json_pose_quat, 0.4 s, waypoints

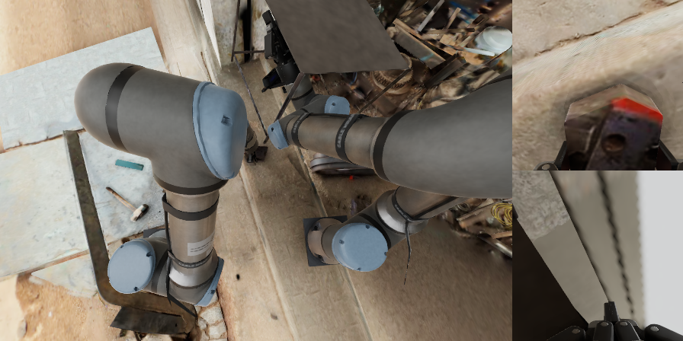R 591 -82 641, 59 49 64, -76 61 23, 0. L 384 -52 159, -2 -24 -97, 100 -9 0, 74. Camera 81 -1 1054, 24 -5 -97, -7 -100 4
{"right": {"position": [0.591, -0.082, 0.641], "rotation": [0.795, -0.082, 0.414, 0.435], "gripper": 0.000}, "left": {"position": [0.384, -0.052, 0.159], "rotation": [0.081, 0.734, 0.669, -0.089], "gripper": 0.074}}

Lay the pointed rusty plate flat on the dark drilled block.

{"right": {"position": [0.591, -0.083, 0.644], "rotation": [0.797, -0.080, 0.410, 0.435]}, "left": {"position": [0.381, -0.031, 0.188], "rotation": [0.080, 0.728, 0.675, -0.090], "gripper": 0.087}}
